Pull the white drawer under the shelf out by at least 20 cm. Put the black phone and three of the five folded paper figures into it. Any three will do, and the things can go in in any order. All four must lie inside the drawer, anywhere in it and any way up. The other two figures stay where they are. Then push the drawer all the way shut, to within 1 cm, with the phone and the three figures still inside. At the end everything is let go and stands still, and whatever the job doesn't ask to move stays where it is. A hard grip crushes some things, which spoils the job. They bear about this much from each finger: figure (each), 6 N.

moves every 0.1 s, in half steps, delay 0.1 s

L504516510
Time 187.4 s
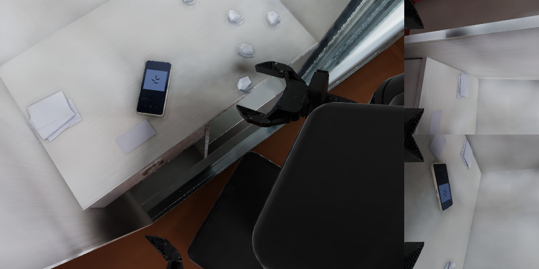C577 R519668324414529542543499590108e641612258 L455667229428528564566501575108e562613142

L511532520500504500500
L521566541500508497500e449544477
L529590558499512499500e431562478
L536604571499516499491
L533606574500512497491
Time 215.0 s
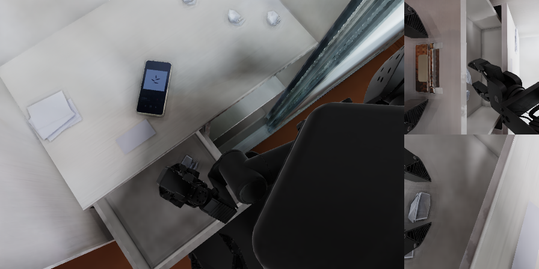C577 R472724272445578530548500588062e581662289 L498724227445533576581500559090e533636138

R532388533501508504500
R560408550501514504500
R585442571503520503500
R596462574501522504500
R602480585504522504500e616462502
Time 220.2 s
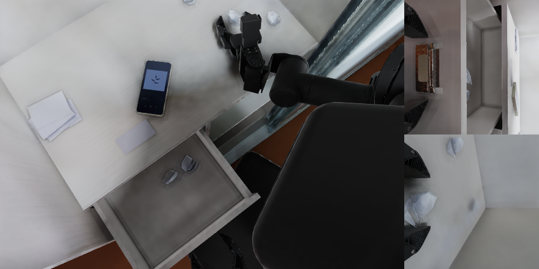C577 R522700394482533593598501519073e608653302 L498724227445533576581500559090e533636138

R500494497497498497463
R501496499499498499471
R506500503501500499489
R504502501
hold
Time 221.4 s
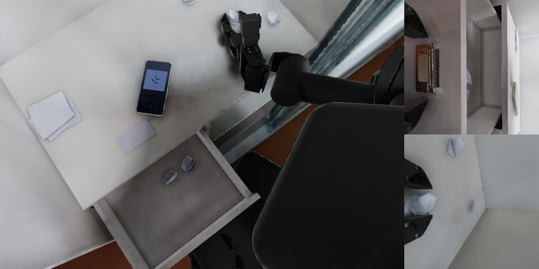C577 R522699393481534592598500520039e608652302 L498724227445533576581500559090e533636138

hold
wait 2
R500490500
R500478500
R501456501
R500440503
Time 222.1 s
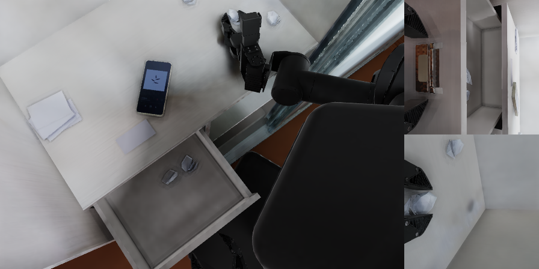C577 R522697393482535592598500520037e609652303 L498724227445533576581500559090e533636138

R499458504
R499482504
R501496501
R501496501
R500494503
R500496503
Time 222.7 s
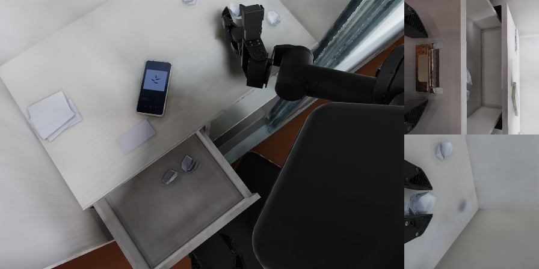C577 R522691393481534592598500520037e611650304 L498724227445533576581500559090e533636138

hold
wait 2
R493500484500498500500
R486502466497494500500
R470508426496486499500
R459510397496482499500
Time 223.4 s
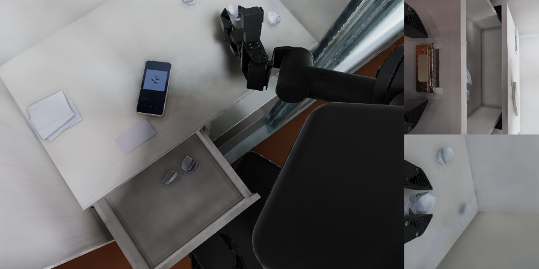C577 R520690389479534592597500523037e612650303 L498724227445533576581500559090e533636138

R454514380493478498500
R453512376493476498500
R454508375490476496500
R454506375486474494500e510500473
R451496378483472494500e507500479
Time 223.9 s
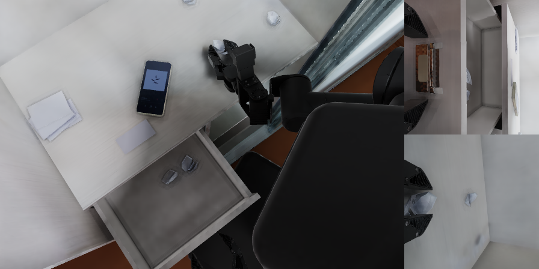C577 R509691360462540584591499541037e615649299 L498724227445533576581500559090e533636138

R454492378480474491500
R452486379480472488500
R450482379480470488500
R451480380479470487500
R451478380479470487500
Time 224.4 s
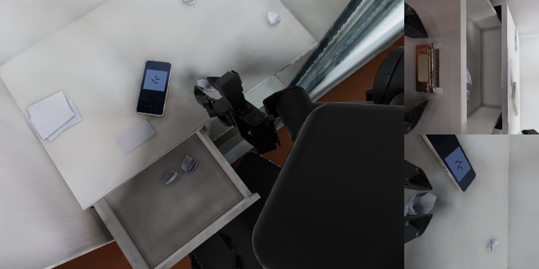C577 R498690329450558564578499563037e613651296 L498724227445533576581500559090e533636138

R452484382480470486500
R457494380482470484500e431538452
R465512381483472483500e439530445
R476528381483474483500
R492554391488476484500
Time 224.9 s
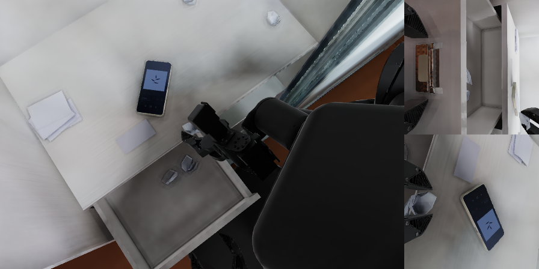C577 R489691299447576539559500581037e600658289 L498724227445533576581500559090e533636138

R502570398489478486500
R516588407492480486500
R521596415493482487500
R527602427495486489500
R525602437496488490500
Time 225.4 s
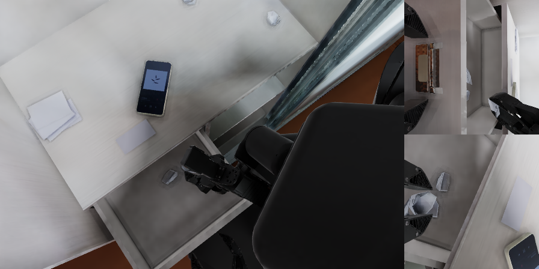C577 R491711277451584524544500590037e598659286 L498724227445533576581500559090e533636138

R519588456497492491500
R512572478499494496500
R503548492e491502520
R504532496e491502520
R500514497
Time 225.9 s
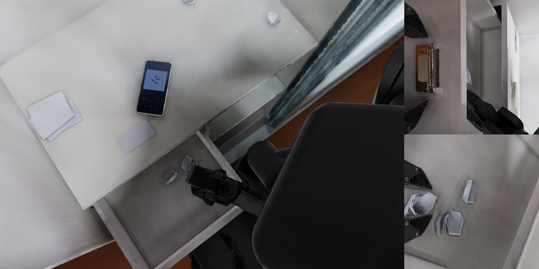C577 R494728269453586520540501592037e598659288 L498724227445533576581500559090e533636138

R500506497
hold
hold
hold
R500500497500500500520
R499498499500500500520
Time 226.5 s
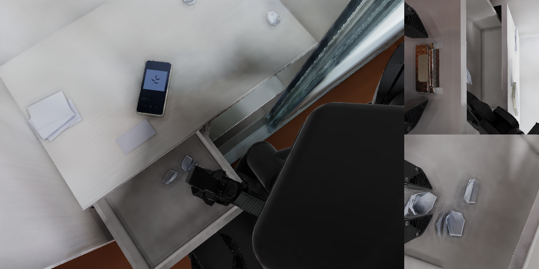C577 R494730269453586520540500592039e598659289 L498724227445533576581500559090e533636138

R499482499500500500515
R499464499500500500505
R493424504499498501500
R489396508499494501500e489502508
R466388528500480506500e467506532
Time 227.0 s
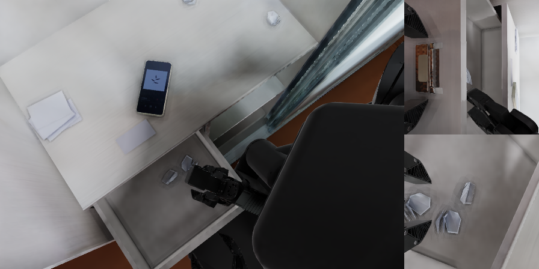C577 R494720269454587519538500593056e596659290 L498724227445533576581500559090e533636138

R445392547503468509500
R430412571507462510510
R422432575505456511510
R425448581504454507508
R428458581504456504500e418444651
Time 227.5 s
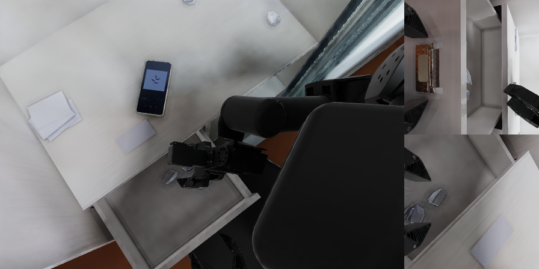C577 R482699278447585499503502600064e583658306 L498724227445533576581500559090e533636138

R434464575506456503511e423424653
R444470574509454497510
R455478563509454492513
R461482557510454490508e429390599
R474490550513454487510e433378589
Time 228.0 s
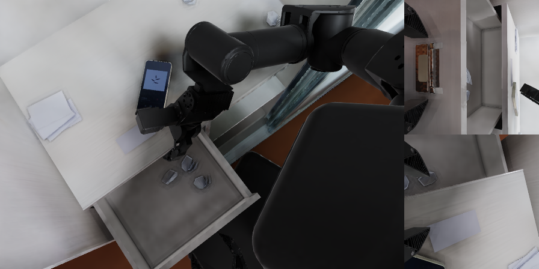C577 R469693292454586478461503592077e564640336 L498724227445533576581500559090e533636138

R479496553516456485507
R485498556516454488510
R488498562516454490507
R495500572514454492505
R496500573511452495500
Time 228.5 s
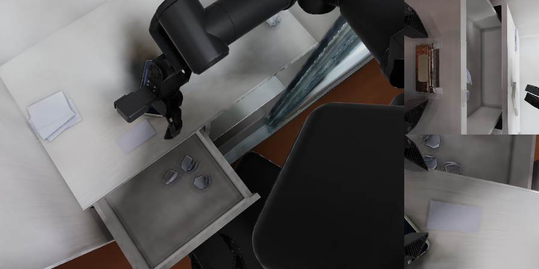C577 R465693304475593471426501568090e552614351 L498724227445533576581500559090e533636138

R501500585509454497510
R504502588504454499510
R504506588504456499515
R504508582504458499510
R502516565501468499506
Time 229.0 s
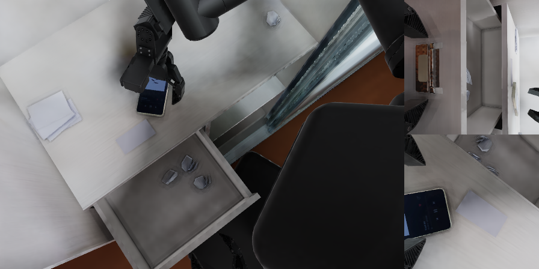C577 R465693323490594468404500529103e552602355 L498724227445533576581500559090e533636138

R501526552501476499500
R500528525500486500500
R501528507
R503516497
R501508496
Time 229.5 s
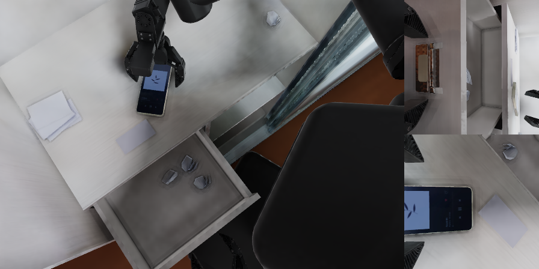C577 R465697332495594467401500515107e550604354 L498724227445533576581500559090e533636138

hold
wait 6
R494504500
R490506501
R490516501
R491524503
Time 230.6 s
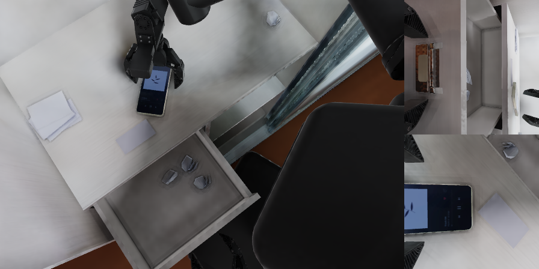C577 R464699331495594467401500514107e549605353 L498724227445533576581500559090e533636138

R496522501
R500516500
R501508499501500499484
R501502499501500499484
R501500499500500500472
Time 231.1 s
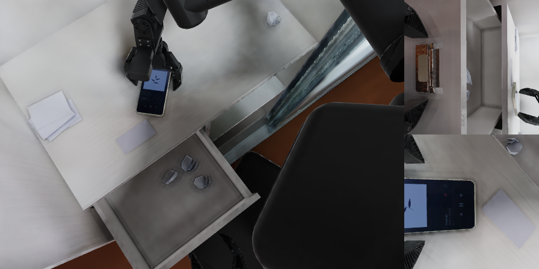C577 R463703332495595468401500515101e547607352 L498724227445533576581500559090e533636138

R500500500500500500479
R500500500500500500475
R500498500500500500484
R500500500500500500487
R500500500500500500487
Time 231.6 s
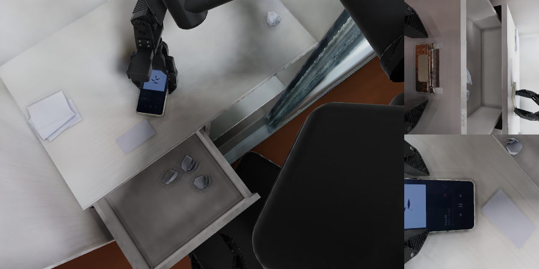C577 R463703332495595468401500515078e547606352 L498724227445533576581500559090e533636138

R500490500500500500487
R500480500
R499462501
R496450501
R493462501
R493482501
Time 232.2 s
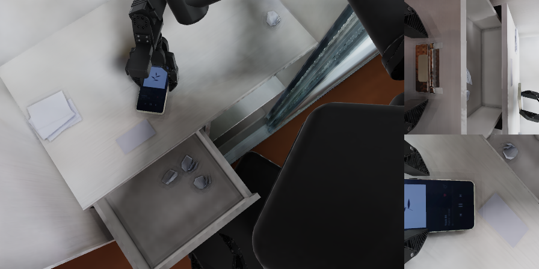C577 R464697331496595468401501514078e548604353 L498724227445533576581500559090e533636138

R496494501
R496496501
R496496501
R497496500
R497496500
R497496500
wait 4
R502498482500504500490
R503496466497506500490
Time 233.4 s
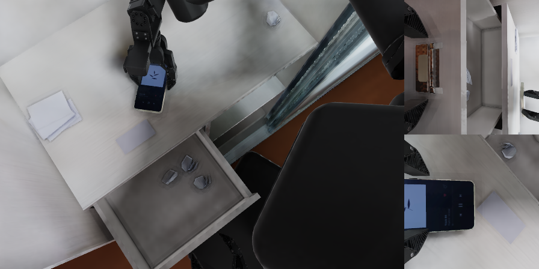C577 R463696331495595468401500515078e549603354 L498724227445533576581500559090e533636138

R507490427496512501490
R510488401496520501490
R516488379494518500490
R516488379496520501490
R515488374497516500490
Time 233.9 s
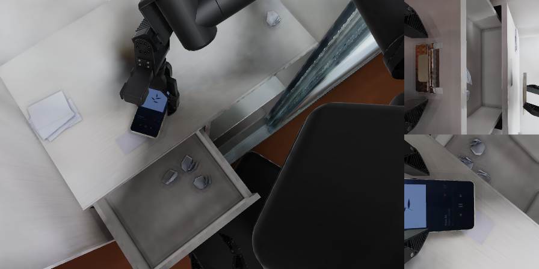C577 R464693311489594466405500532078e550604354 L498724227445533576581500559090e533636138

R515490372497512500490e471546475
R511492373499508501490e461556465
R513496370497506500490
R513506370499504499490
R513516373
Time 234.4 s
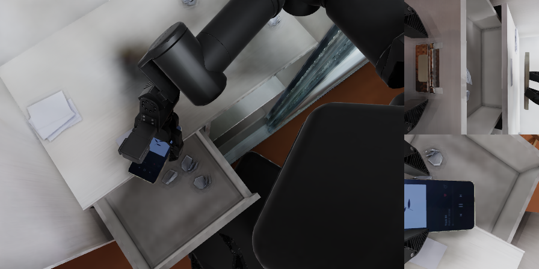C577 R467691281485594468409500542078e541615346 L498724227445533576581500559090e533636138

R518536377500504497490
R522552384500506497490
R526570392500508497490
R527580401500510497490
R530592413499510496490
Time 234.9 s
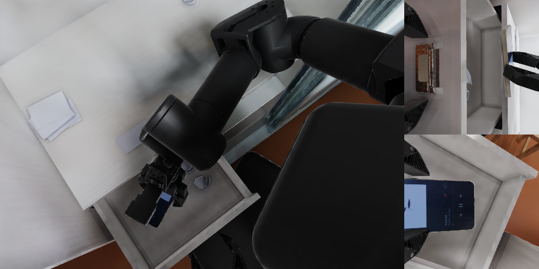C577 R470703254482594471412498548078e532633327 L498724227445533576581500559090e533636138

R528600423499510496490
R525606442499506496490e511538451
R523606455499504496490e508522465
R512592486
R513578493
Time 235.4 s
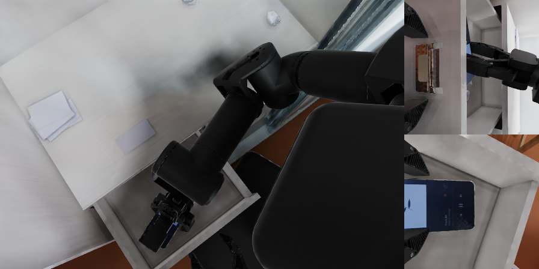C577 R473727240481594472416500554078e535644313 L498724227445533576581500559090e533636138

R510552496
R509534497
R504514496
R504506496
R504502496
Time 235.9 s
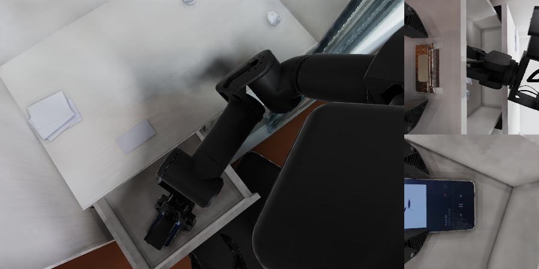C577 R474736240482594472416500554078e536646311 L498724227445533576581500559090e533636138

R504502496
R504502496
R504502496
R504502496
hold
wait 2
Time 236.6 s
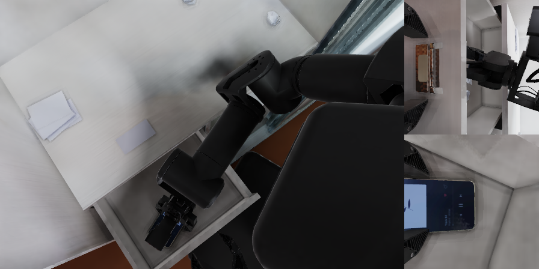C577 R474736240482594472416500554078e536646311 L498724227445533576581500559090e533636138

hold
R499498499500500500514
R499498499500500500505
R500498500500500500516
R501500504500500500511
R501484504500500500509
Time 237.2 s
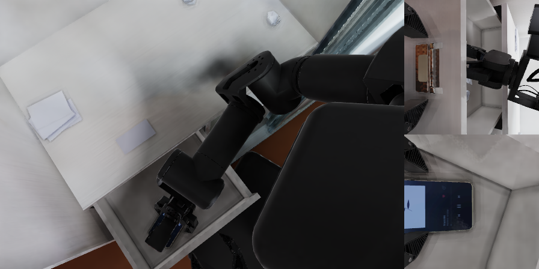C577 R474736239482594472416500554089e536646311 L498724227445533576581500559090e533636138

R500468506
R500436520
R502416540499498501500
R502414562499498504500
R506422578497498506500
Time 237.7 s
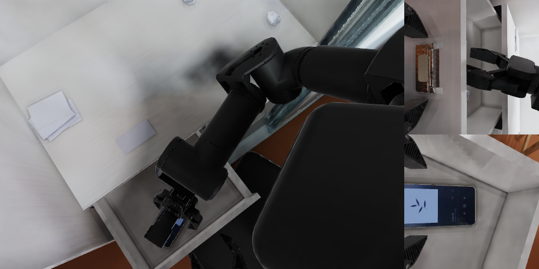C577 R476723244483594471415501553095e537643318 L498724227445533576581500559090e533636138

R513422579496498504500e524446591
R513416577496500504500e525440587
R503416575497496506500 L494500508
R504422571499492504500 L488500517
R503438561503492503500 L471498539
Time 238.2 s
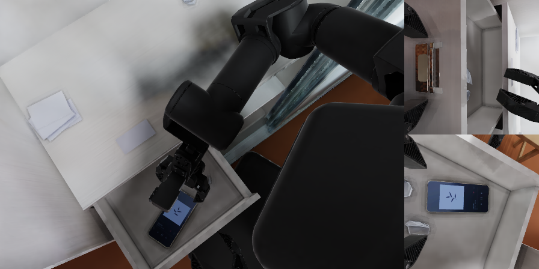C577 R481704262483592466413502550095e543630337 L498724228445533576581500559090e533636139

R502450551503492503500 L458498557
R501466533501494501500 L439492578
R500480525e502460523 L432490588
R501492510e497472514 L431490592
R498498510 L431490592
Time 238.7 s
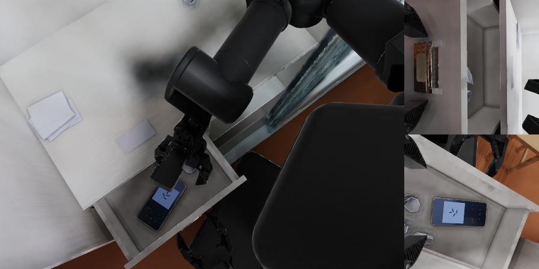C577 R482694270483592466411501545095e545619346 L487725243445535576581500558091e530641143

R501502504 L431490592
L431490589e491540551
L431490589e489540555
L431490589
Re496484507 L432488588
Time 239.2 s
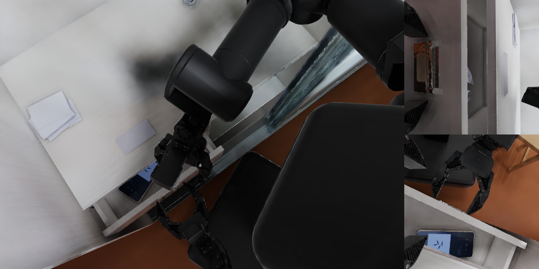C577 R482694271483593466411500545095e545617347 L472725265445534576581500558091e527650153

Re494482506 L435488585
R497500506 L449490563
L464490546
L480498525
L487498518e476506510
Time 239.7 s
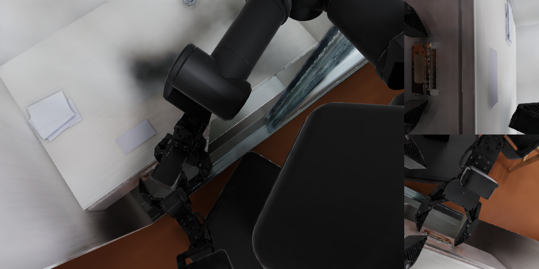C577 R482694271483593466411500545095e544616347 L460724280445533576581500559091e521657164

L493498510e479504501
L497498506
L497496506
L496496504
L496496504
L496496504
L496496504
L496496504
L503496497
L509496489
L525492468
